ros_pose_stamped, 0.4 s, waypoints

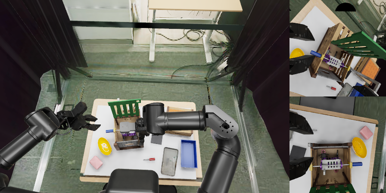R 355 5 251, -3 19 -98, 99 14 0, 62. L 421 255 264, 26 -44 -86, -83 -56 4, 40. Camera 65 -44 1292, 47 2 -88, 4 -100 0
right_pose: {position: {x: 0.3546, y: 0.0046, z: 0.2508}, orientation: {x: -0.654, y: -0.751, z: -0.061, w: 0.071}}
right_gripper: {position: 0.0621}
left_pose: {position: {x: 0.4209, y: 0.2552, z: 0.2638}, orientation: {x: 0.854, y: -0.447, z: 0.224, w: 0.142}}
left_gripper: {position: 0.0398}

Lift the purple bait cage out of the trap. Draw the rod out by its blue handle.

right_pose: {position: {x: 0.4135, y: 0.0688, z: 0.2412}, orientation: {x: -0.650, y: -0.753, z: -0.064, w: 0.076}}
right_gripper: {position: 0.0627}
left_pose: {position: {x: 0.4077, y: 0.2401, z: 0.2040}, orientation: {x: 0.772, y: -0.566, z: 0.227, w: 0.181}}
left_gripper: {position: 0.0401}
